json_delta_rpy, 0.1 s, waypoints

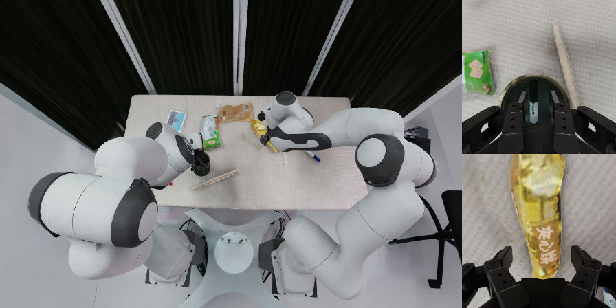R 512 -147 41, -2 0 -100, 62 -79 -1, 72. L 352 166 109, 7 -36 -93, -97 -24 2, 28. Camera -26 21 1139, 38 2 -93, 8 -100 1

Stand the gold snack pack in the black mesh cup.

{"right": {"position": {"x": 7.4, "y": 3.2, "z": -14.9}, "rotation": {"roll": 0.2, "pitch": -1.1, "yaw": 0.4}}, "left": {"position": {"x": 6.6, "y": 0.6, "z": -18.9}, "rotation": {"roll": 2.0, "pitch": -0.4, "yaw": -0.1}}}
